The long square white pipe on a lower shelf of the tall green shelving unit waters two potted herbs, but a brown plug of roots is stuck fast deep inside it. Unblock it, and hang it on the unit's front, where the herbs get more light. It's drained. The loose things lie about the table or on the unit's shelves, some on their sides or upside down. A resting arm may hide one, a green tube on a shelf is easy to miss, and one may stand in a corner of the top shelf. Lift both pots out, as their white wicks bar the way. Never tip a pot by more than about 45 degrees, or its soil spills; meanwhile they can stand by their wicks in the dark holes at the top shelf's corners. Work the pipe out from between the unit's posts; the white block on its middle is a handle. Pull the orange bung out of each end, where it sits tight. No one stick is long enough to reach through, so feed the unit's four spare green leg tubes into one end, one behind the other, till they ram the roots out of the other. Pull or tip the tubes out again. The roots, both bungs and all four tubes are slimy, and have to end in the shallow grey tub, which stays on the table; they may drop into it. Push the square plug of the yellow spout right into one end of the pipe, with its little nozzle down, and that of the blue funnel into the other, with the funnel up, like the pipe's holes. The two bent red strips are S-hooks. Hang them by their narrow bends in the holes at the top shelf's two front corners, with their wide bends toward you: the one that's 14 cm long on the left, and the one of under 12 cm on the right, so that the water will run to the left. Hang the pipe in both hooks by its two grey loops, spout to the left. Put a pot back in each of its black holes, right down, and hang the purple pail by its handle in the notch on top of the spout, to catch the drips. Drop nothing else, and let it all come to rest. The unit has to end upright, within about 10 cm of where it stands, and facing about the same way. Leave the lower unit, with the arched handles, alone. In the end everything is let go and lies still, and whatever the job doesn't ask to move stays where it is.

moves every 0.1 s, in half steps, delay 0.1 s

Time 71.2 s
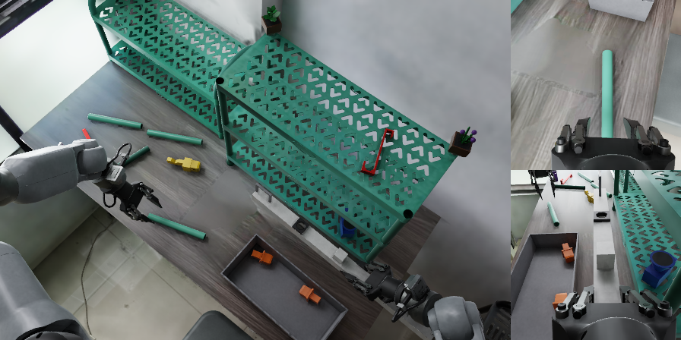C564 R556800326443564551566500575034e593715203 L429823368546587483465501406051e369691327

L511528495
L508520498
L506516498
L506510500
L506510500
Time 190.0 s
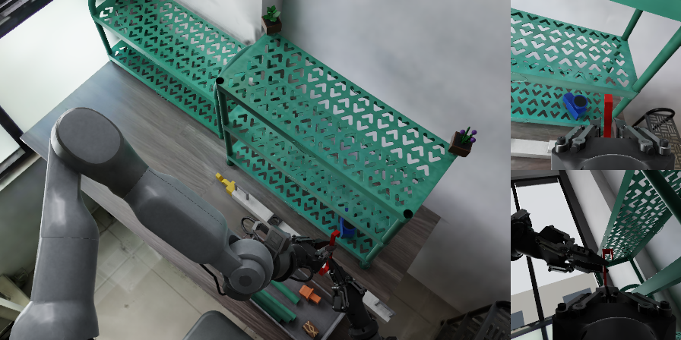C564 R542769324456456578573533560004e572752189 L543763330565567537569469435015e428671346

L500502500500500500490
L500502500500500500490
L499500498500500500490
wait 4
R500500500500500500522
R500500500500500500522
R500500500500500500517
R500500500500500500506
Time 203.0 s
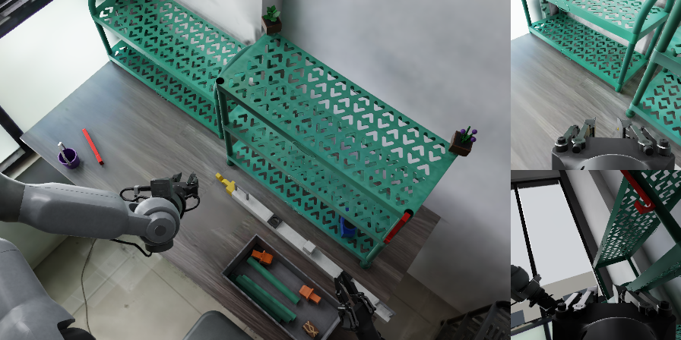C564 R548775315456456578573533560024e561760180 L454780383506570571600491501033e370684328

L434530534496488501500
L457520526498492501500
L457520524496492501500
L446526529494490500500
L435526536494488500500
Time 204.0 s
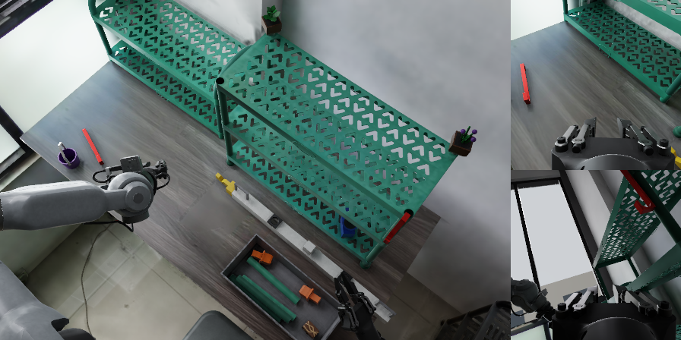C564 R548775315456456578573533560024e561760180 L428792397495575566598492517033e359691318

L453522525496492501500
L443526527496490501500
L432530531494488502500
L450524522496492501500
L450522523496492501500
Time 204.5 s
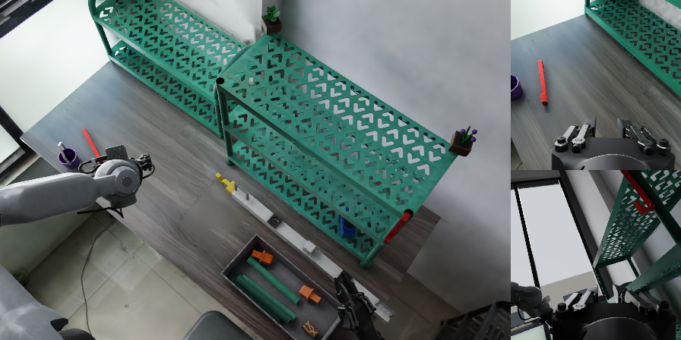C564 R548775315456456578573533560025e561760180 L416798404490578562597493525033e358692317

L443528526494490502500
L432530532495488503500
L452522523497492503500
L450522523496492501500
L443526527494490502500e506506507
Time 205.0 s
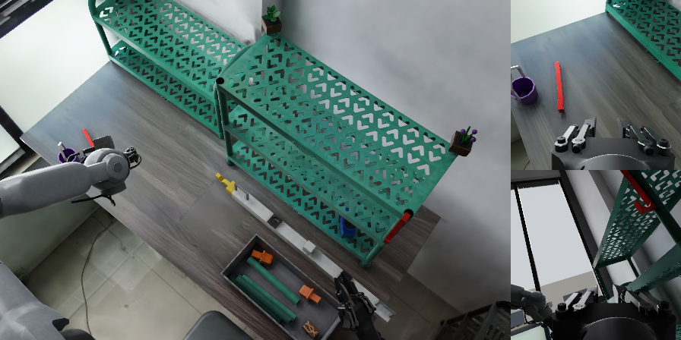C564 R548775315456456578573533560025e561760180 L404803410485580558594494532033e360691318

L430528533495488503500
L453520525498492501500
L451518525498492501500
L446524529494490502500
L432528532495490503500
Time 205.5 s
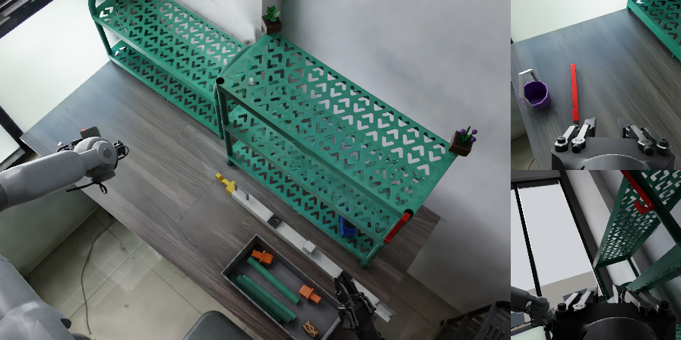C564 R548775315456456578573533560025e561760180 L391809416481583553592496540033e362692321

L448520524497492503500
L445520521497492503500
L453522525496492501500
L446520523497492503500
L456516520497494503500e513514509
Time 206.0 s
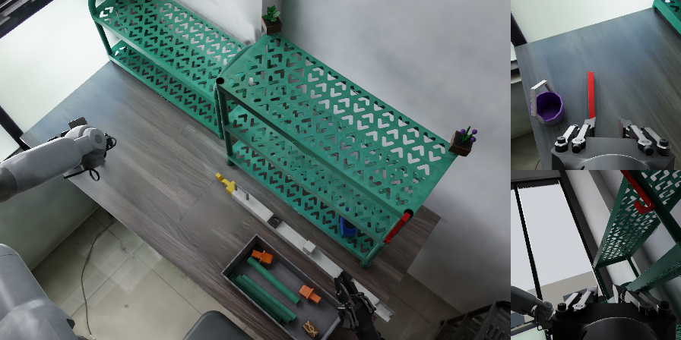C564 R548775315456456578573533560025e561760180 L379815423477585548588498547033e368692326

L462514514498494501500e508516506
L478506512
L484504508499498502500
L486506508
L484508508498498501500
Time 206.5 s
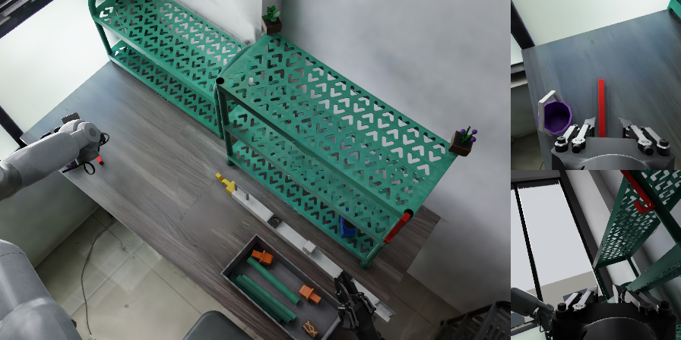C564 R548775315456456578573533560025e561760180 L373817426474585546587500549033e370694329

L481508505
L483506507500496500500
L483508505
L485506506e500514500
L488504503e497514497
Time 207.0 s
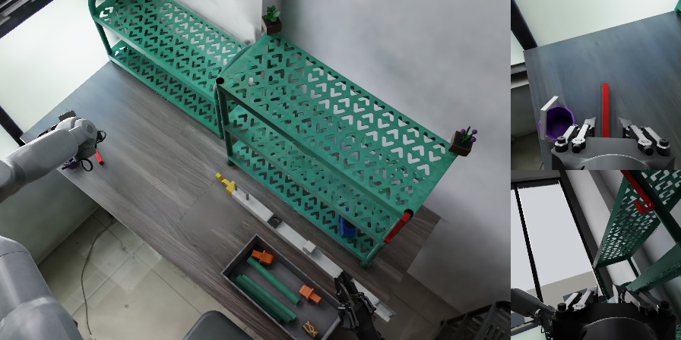C564 R548775315456456578573533560025e561760180 L370819427474586545586499551033e372695330

L494502500
L496500499
L496500499
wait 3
L493514506499498502500
L491526515
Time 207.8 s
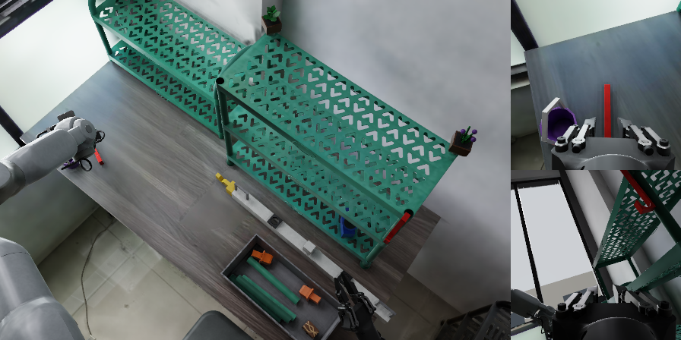C564 R548775315456456578573533560025e561760180 L369820428473586544586500552033e372697330

L491532519
L484530517
L483526513e516532506
L489520511e508532500
L492516510
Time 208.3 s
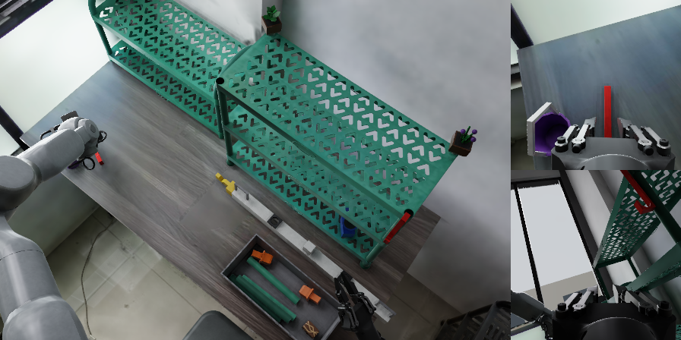C564 R548775315456456578573533560025e561760180 L367827432473586544586501552033e379703334

L498512509
L498510507
L498512507
L498512507
L498512507e503526495
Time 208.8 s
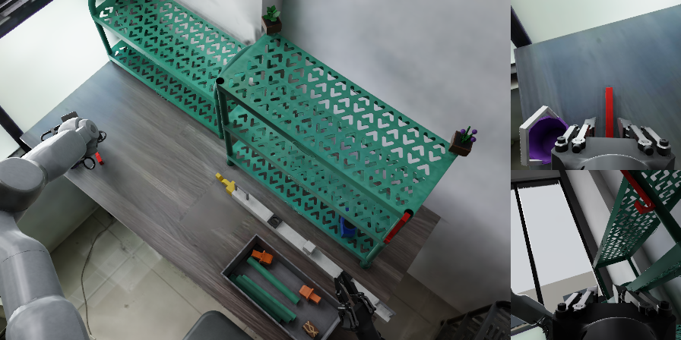C564 R548775315456456578573533560025e561760180 L366830433472586544585501552033e381707334

L497508505e496522493
L501504502499498498466
L502500501499500498466
L502500501500500500479
L500500500500500500490
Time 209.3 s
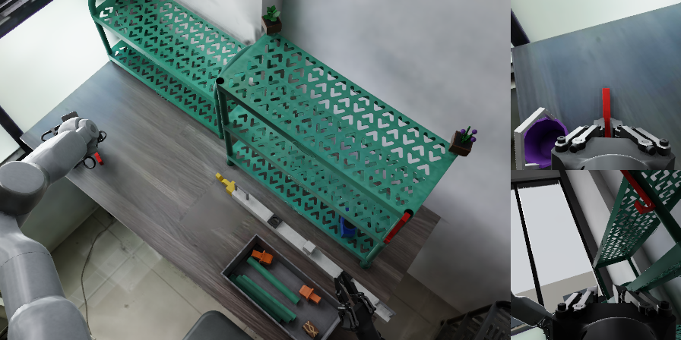C564 R548775315456456578573533560025e561760180 L365831434473586543585501552010e381710334

L500500500500500500490
L502500501500500500490
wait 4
L505484503
L509468504
L528438513
L546418517
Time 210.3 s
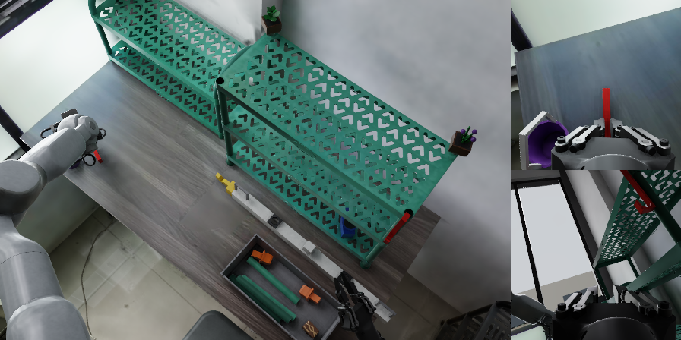C564 R548775315456456578573533560025e561760180 L366827434471586543585502553010e379707333

L568414515507506496490
L575420503515512496490e445470465
L585428486524520496490e433474449
L595434475528524495490
L597442466528526497490
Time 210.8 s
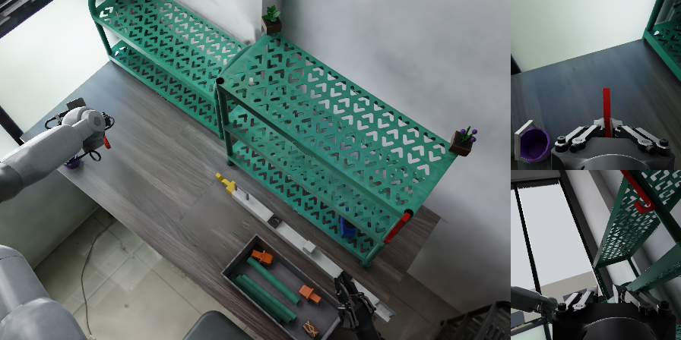C564 R548775315456456578573533560025e561760180 L380805436476578557589495545010e367698325

L598438470530528496490
L595436469530526494490
L591438468528526495490
L591440468528526497490
L586440467529524499490
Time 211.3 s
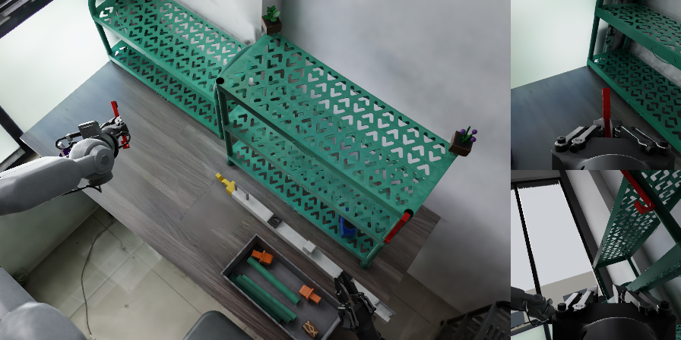C564 R548775315456456578573533560025e561760180 L402787431493558581597483520010e357693315

L586442465528526497490
L584440467528526497490
L578442467529524499490
L583440468529524499490
L580442466528524497490
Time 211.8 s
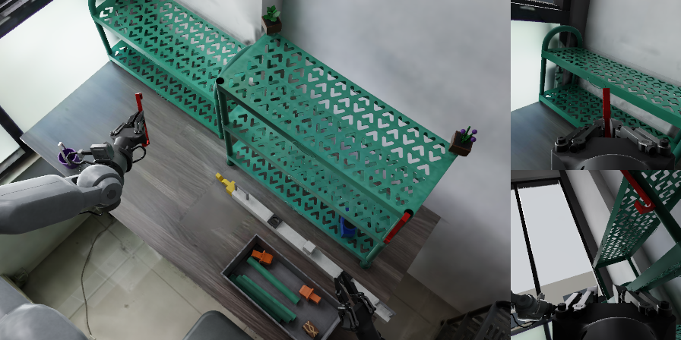C564 R548775315456456578573533560025e561760180 L424769424514533594598481492010e355691312

L579440469528524497490
L577442469529524499490
L579440471531524498490
L579442471529524499490
L577442471529524499490
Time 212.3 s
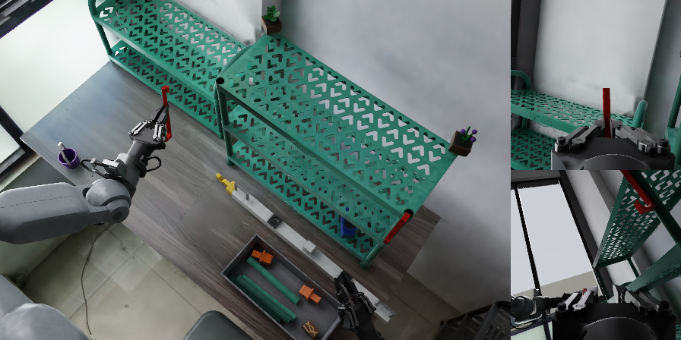C564 R548775315456456578573533560025e561760180 L445751418535504593593485466010e356692313

L577438471528524497490
L575442472529522499490
L576438474531522498490
L577436478530522496490
L558444485524518498490
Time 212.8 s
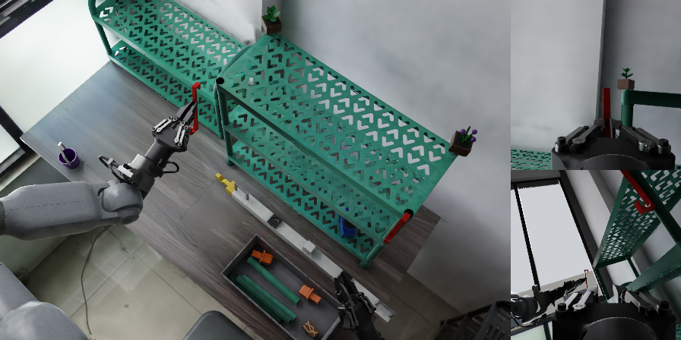C564 R548775315456456578573533560025e561760180 L466734410555479581583497444010e359695318

L542460487518514497490
L519484495510506499490
L506498498
hold
hold
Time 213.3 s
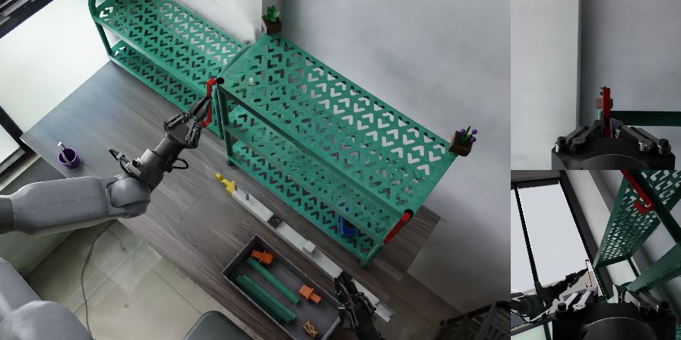C564 R548775315456456578573533560025e561760180 L473728408560470574578503437010e361698319

hold
hold
hold
L506500507
L510500516498502501490
L514506521
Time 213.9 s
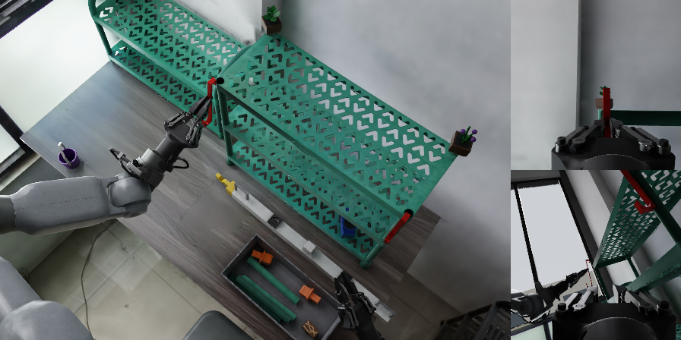C564 R548775315456456578573533560025e561760180 L474728409561471574578503437010e361699320

L512508522498500501490
L510510514
L502508508503500497490
L501510504507500494490
L501520502505498497490
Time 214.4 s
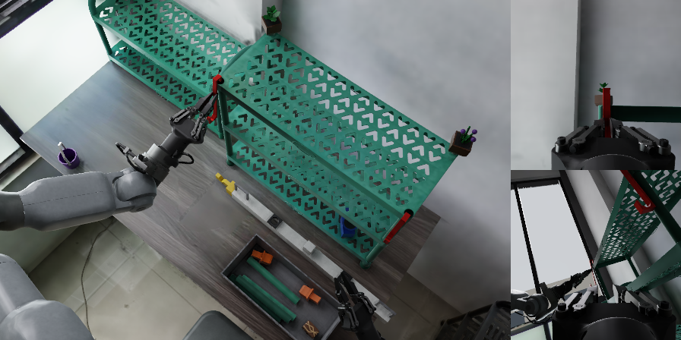C564 R548775315456456578573533560025e561760180 L477730412561469573577502436010e364703321

L497516505505498495490
L497510505
L495510505505500495490
L501510502511500493490
L495514505505498495490
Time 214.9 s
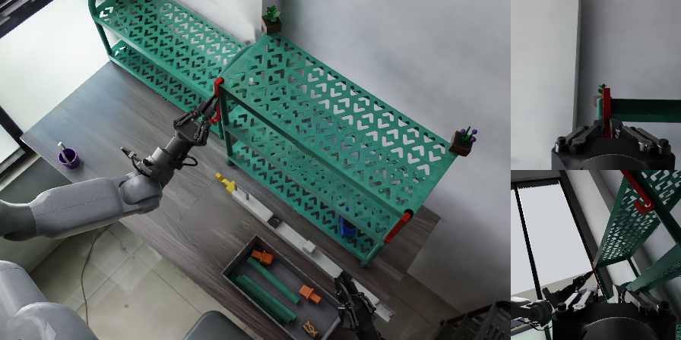C564 R548775315456456578573533560025e561760180 L477733412559462571577502436010e365715318

L495508503e500528485
L497496503e498512492
hold
hold
hold
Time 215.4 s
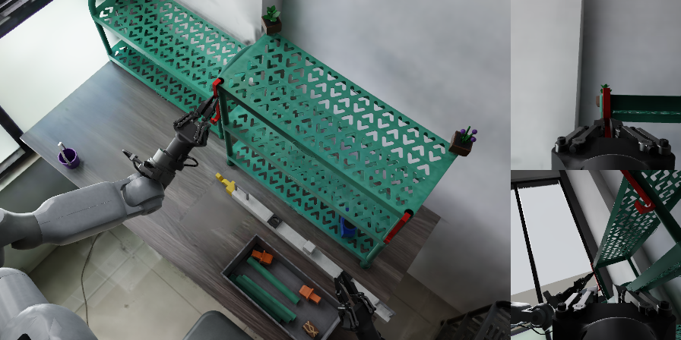C564 R548775315456456578573533560025e561760180 L477734413558461571578501437010e365722315

R501504504496502499540 L502502499500500500524
R503508510493506496540 L502502499500500500524
R504516514490508492530 L500500500500500500519
R507524519487512489512 Le498522484
R508524521484512488500 L494504493e494524477
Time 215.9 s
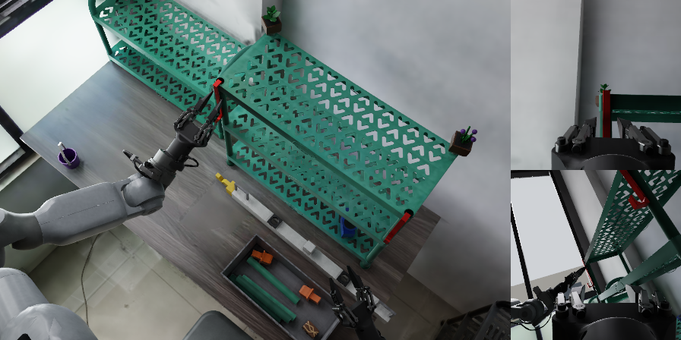C564 R549778318460462583578534553064e562759178 L477734413559461571577502437033e365722315

R505522519485512490500e497498480 L484508488
R507522519487512489500e491502482 L481520466499500502500
R509518518489512490500 L476530448
R504512514492508494500 L483530453497502503500e478510464
R503512512492506494500 L504536460491500504522
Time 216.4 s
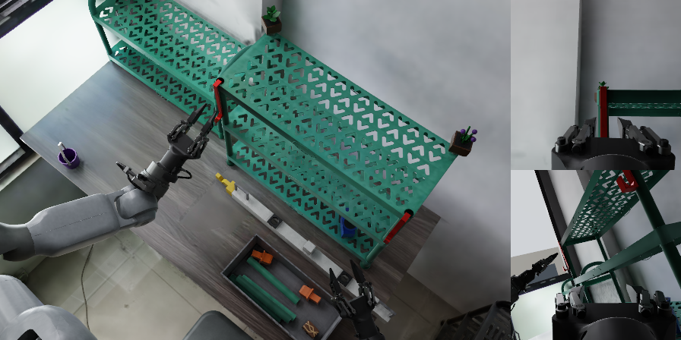C564 R551784324466476591586532540065e562758175 L473738407559461571578503437033e361724310

R504518514488508493500 L522538457487500507522
R504516514490508492500 L530544451486502508515
R503512512492508492500e496502493 L537546451486502510500e498534468
R504516514490508494500e494502493 L540546454487502512500e500544463
R504510515490508494500 L538540455486502510500
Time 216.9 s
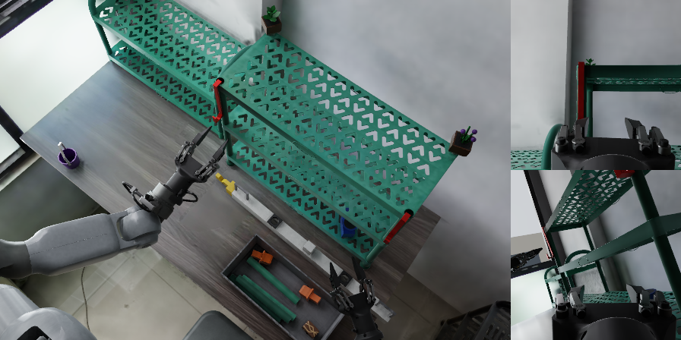C564 R553788328473487595591529530065e562757174 L479751395562476575577502437055e359728303

R499506511495504495500 L527522470491502504500
R500506508495504495500 L531528467491502504500
R507514513492508494500 L535542462488500509500e509532481
R504510515492508492500 L542542454486500510500e511534480
R501506512495506495500 L529526470489500507500
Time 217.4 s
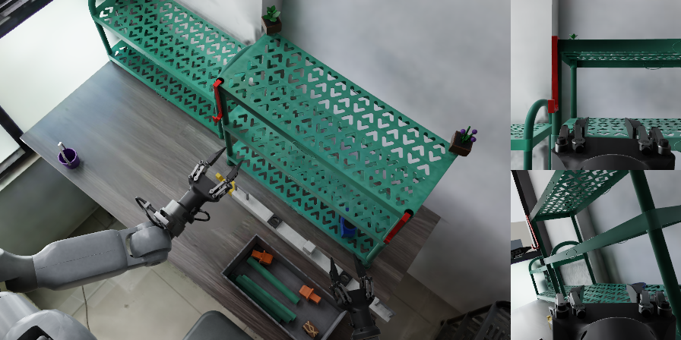C564 R554792331479496598594527521065e562757173 L487761386564489576577502436055e361735299

R501504512495504495500 L531526469489502507500
R504512515492506494500 L536536464488502509500
R503508518492508494500 L542542454486502510500
R497504513495506495500 L531526469491500506500
R497504513495504495500 L531524469491502504500
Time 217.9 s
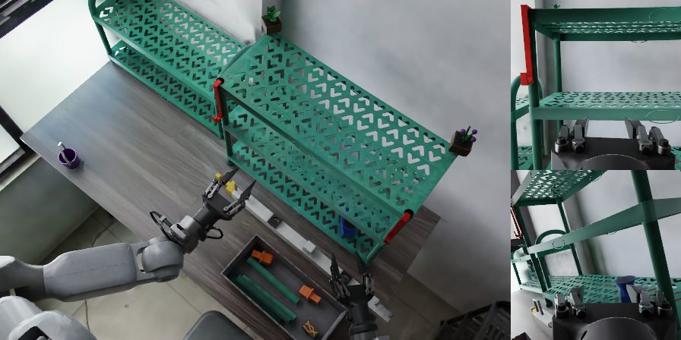C564 R556796335486504599596523513065e562758174 L495771377564503577577502436055e364741297

R502510516492506494500 L536536464487502507500
R503508518492508494500 L542542456486502510500e526540483
R497502513495504495500 L531526467491500506500e521532484
R497504513495504495500 L529524470491500506500
R504508515492508494500 L536536464488502509500
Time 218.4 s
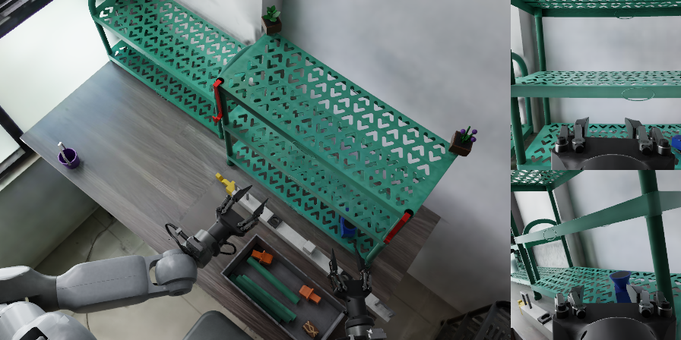C564 R557799338492512599598519506065e562758176 L503780369564515575576502435055e369749294

R501508518492508494500 L544540455486502510500
R496502516495504495500 L531528469489500507500
R498504515495504495500 L531526469489500505500
R502508516494508493500 L534536464488500509500
R501508518492508494500 L542544456486502510500
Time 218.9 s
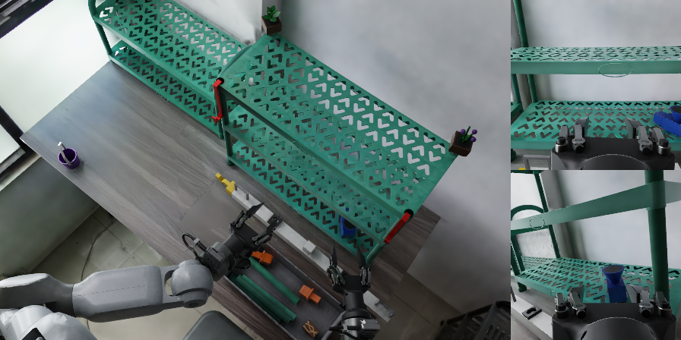C564 R559802341499519598599513498065e561759178 L511790360562529573576502435055e377756292

R496504516495504497500 L530530471491502506500
R500500516497504495500 L528530472491500506500e530528482
R504510515492508494500 L532540465488500509500e541534477
R503512518492508494500 L541544458486500510500
R498504515495504495500 L528530474490500509500
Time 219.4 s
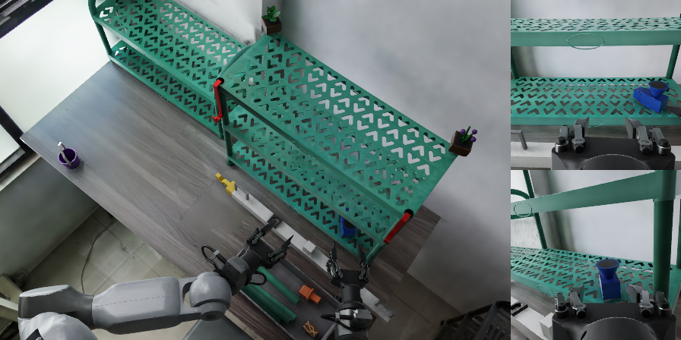C564 R560806344507526596599508491065e560761182 L519800350560541569575501434055e386764288

R500504515495504495500 L528528472489502507500
R504508515495506495500 L528532472490500509500
R500506515495506495500 L529532470491500506500
R501506512495506495500 L523524477493502506500
R501502510 L516522483493502506500
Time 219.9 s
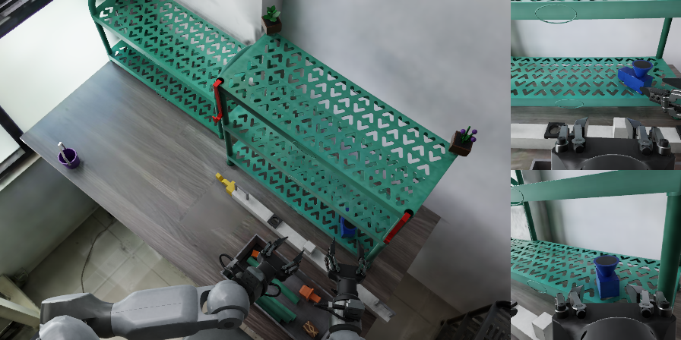C564 R561808347513531594599503486065e559763186 L526807344557550565575500434055e395769285

R500500508498502499500 L512510491
R503504503 L510510489497500503500e511498520
R500500506499502498500 L510512489e512496524
R502502506 L513508493499500502500
R499502504498502499500 L508510492
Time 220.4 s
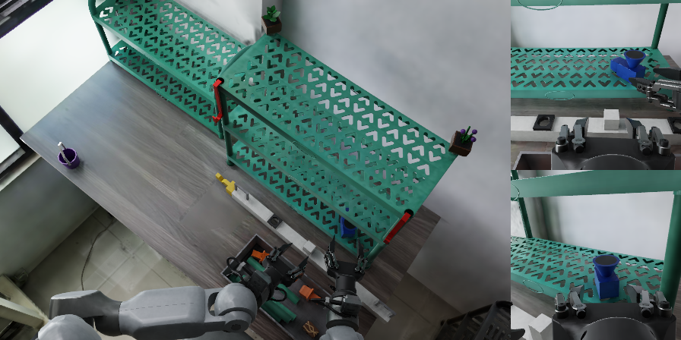C564 R561809349516532593599501483065e558764188 L529811340556555563575500434055e399769287

R503502503 L510508491497502503500
R500500506498500499500 L508510492e509496518
R500500506 L507504494e508494523
Re492506502 L503502497
Re492506500
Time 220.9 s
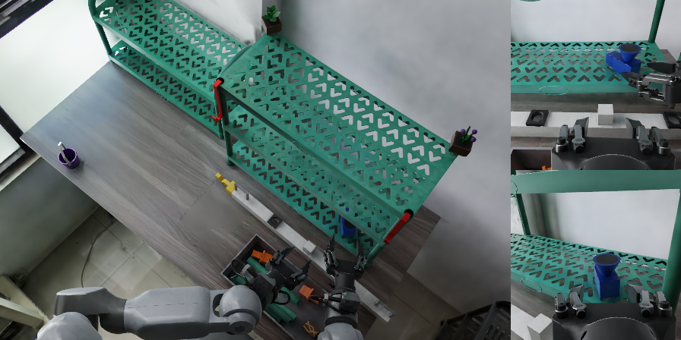C564 R561810350517534592598500482065e557764190 L531814338555557561575500433055e401769289

hold
hold
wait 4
R504506514 L507510511
R507510527 L515518519
R510508537501502498500 L518522522501498502500
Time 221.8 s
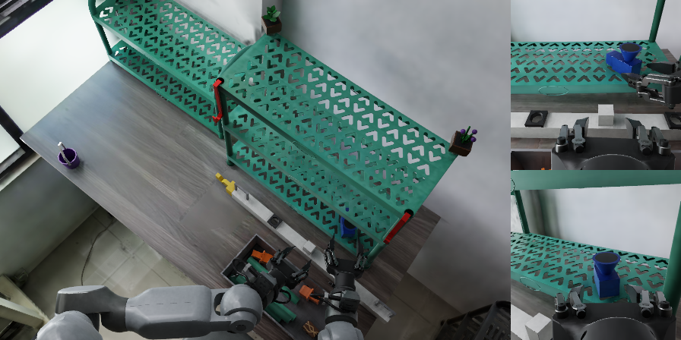C564 R561811350517535592598500482065e556765190 L531815339555557561574500433055e401769290

R508504537 L518522520
R504506532 L517518516e517498518
R505502526 L512514513e514496521
R504500522 L509510512
R502498516 L506508507
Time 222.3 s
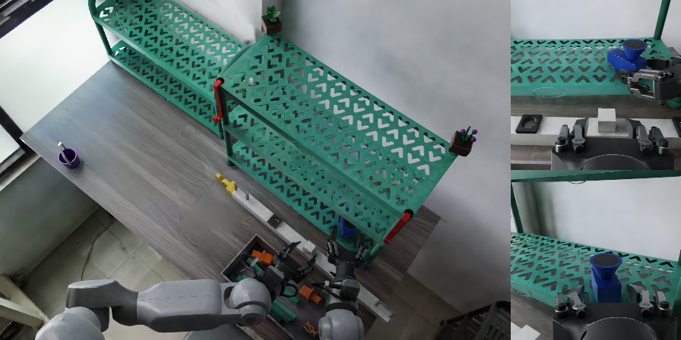C564 R564814358518535592598499481065e554766198 L536819344554557562575501434055e407769293

R502498514 L507508504
R502500514 L509508504
R502500516 L510508508
R503500518 L510506508
R501496512 L507504502
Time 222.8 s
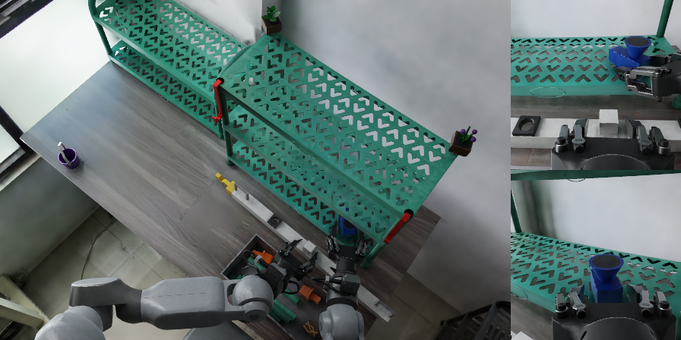C564 R564815361518535592598499481065e554766201 L537822346553558562575501434055e408769294

R500494506502498499460 L504502499500500500460e503496512
R499496504502498499460 L503500497500500500460e503496510
R502496501500500500460 L502498501500500500460
R502496501500500500464 L500500500500500500475
R502496501502500499469 L500500500500500500475
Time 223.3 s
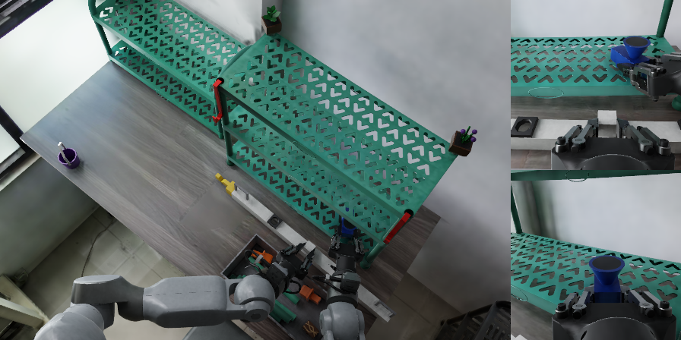C564 R564815362517534592598499482032e554766202 L538822346553558562575501434026e409769296

R502496501502500499469 L500500500500500500475
R502496501500500500469
R501496502
R501496502
R501496502
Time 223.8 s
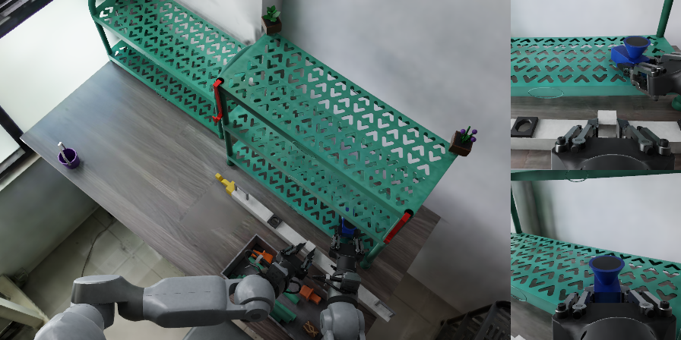C564 R564815362517534592598500482032e554766202 L538822346553558562575501434026e409769296

R501496502
R501496502
R500496500
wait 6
R500486494 L500484500
R498472486 L498468501
R491454459502494499490 L483452515499502498490
R487444435500490500490 L467442531499504498490
R491454426499486498490 L455452543501504498490
R488462431499484498490 L458466538501504498490
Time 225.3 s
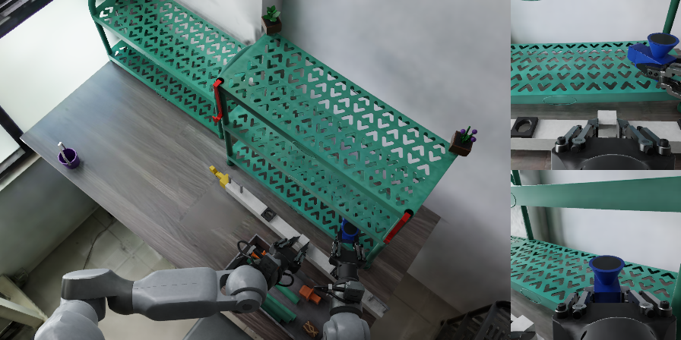C564 R561804354512534593599500487032e559763193 L532815350554559560574501433026e403766299

R490472430498486499490 L456478536500504500490e450460538
R495480452499490498490 L472482526e464464536
R495480452499490498490 L473476530501504498490
R487472441500486500490 L466478530499506498490
R486466433500484500490 L452476546
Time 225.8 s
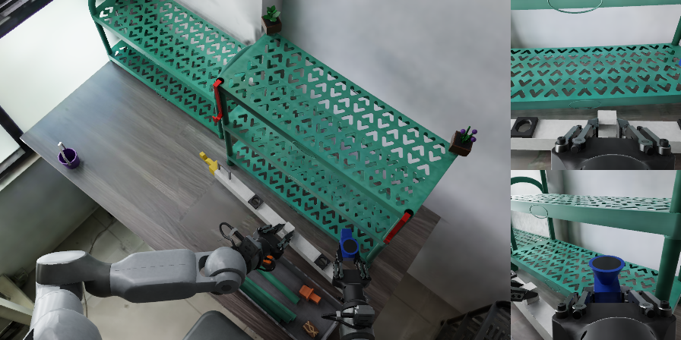C564 R558797340501534594600499500032e566755178 L522812358556560557571501430026e392757306

R497480451499490498490 L471480530501502498490
R495480452499490498490e511470454 L472480526499504498490
R485474442498486501490e513460447 L463480531
R488470433498484501490 L452476546502502499490
R495480452499490498490 L470482529e471458522
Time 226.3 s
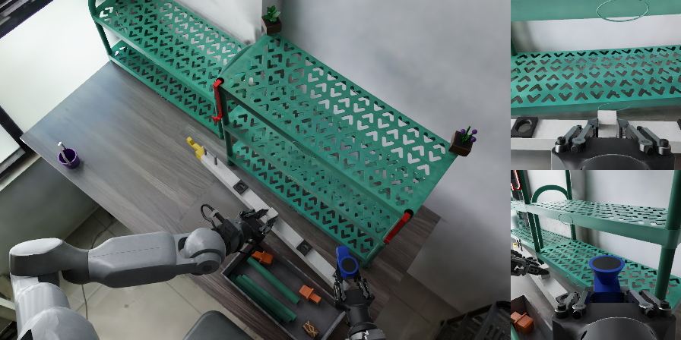C564 R554790326489534593599500512032e571746165 L511809367557560556569501428026e382748310

R489498457499488498490 L467480531500504500490e470454520
R469506454500482500490 L458478536
R470514450498482499490 L449474549502502499490
R463532460498482499490 L454478543500504500490
R455548471498480499490 L453480541
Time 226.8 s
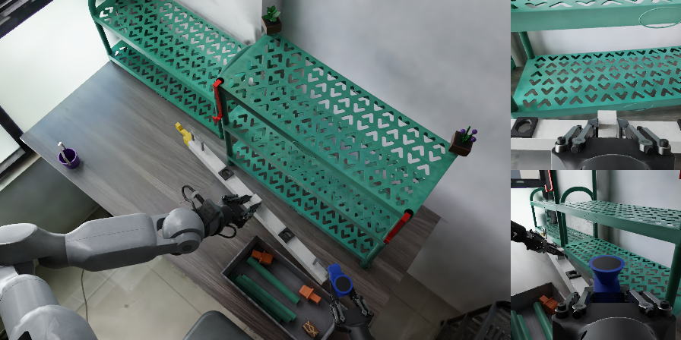C564 R547789315476534591596499526032e574737158 L499805375559562553567501425026e373736314

R454558473498482501490 L450478544502502499490
R469540483498488501490 L467484531
R465542484498486501490 L467490515501506498490
R456546483500482500490 L460492498501512496490
R454552481498482501490 L445494502504510499490
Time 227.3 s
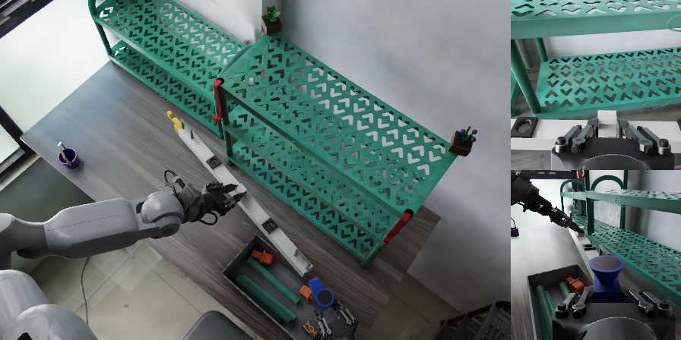C564 R537800309462535586591499541032e573738158 L489803381562561549562500422026e366725315

R468538488500488500490 L462494504503506497490
R472528495500490500490 L476496496501506498490
R468528496500490500490 L483496490501506498490
R471524499501492502490e486524510 L485496491503506497490
R475520500501492502490 L491496488501506496490
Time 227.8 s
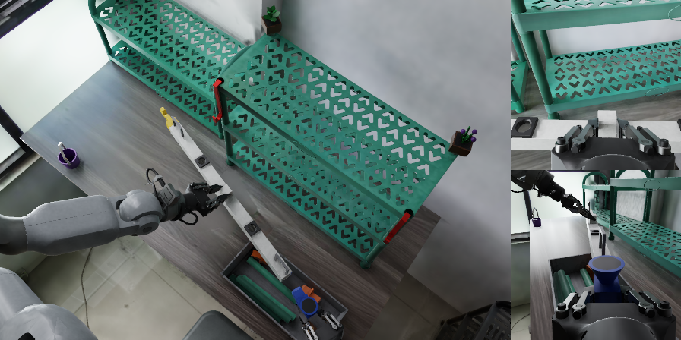C564 R529808306453535581586498550032e572742161 L480803380565560547558500419026e361715314

R482516501 L491498490
R485514500500496500490 L490498494501502498490
R489510499 L497496497
R491506504 L501496498
R489502511 L504494501
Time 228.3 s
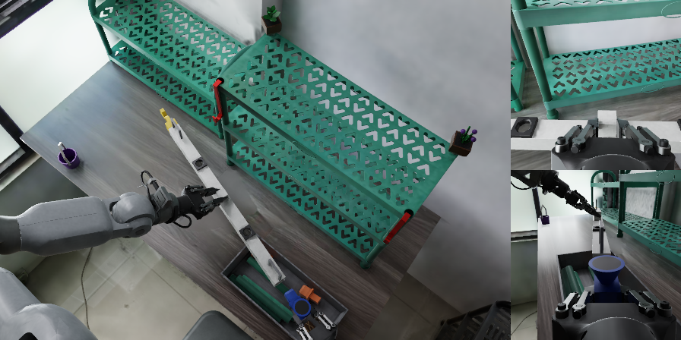C564 R524812305450535579584499554032e570745162 L478803378568558545555500417026e359711314

R487502514 L502494501
R489504513500498500490 L502494501
R494504510 L504494501
R497502505 L502494501
L502494501
